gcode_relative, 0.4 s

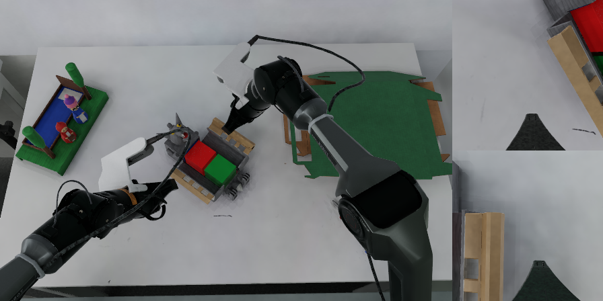R 435 -17 99, 23 29 -93, 79 -61 1, 0. L 249 141 94, 36 -28 -89, 30 -87 40, 0. Camera 4 -3 850, 42 1 -91, 0 -100 -1

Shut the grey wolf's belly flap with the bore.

T1 G91 G1 X-14.5 Y10.4 Z-15.9 A0.0 B0.1 C-0.2 S0.0
T2 G91 G1 X-0.4 Y0.9 Z-1.9 A0.2 B0.4 C0.1 S0.0
